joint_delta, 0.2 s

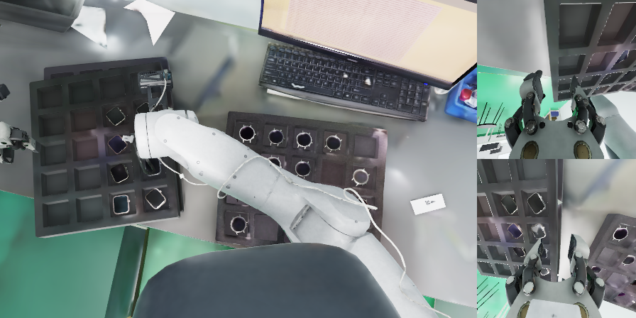R joints -26 -104 29 -58 -51 55 74, 488 142 129, 37 14 -92, 9 -99 -12, 50. L joints 8 -36 -6 -48 -8 -4 -81, 461 474 122, -6 -16 -98, 9 -98 16, 51. Camera 191 4 994, 24 -2 -97, -7 -100 0

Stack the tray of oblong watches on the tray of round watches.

R501480505527503493488501 L500500500500500500500499
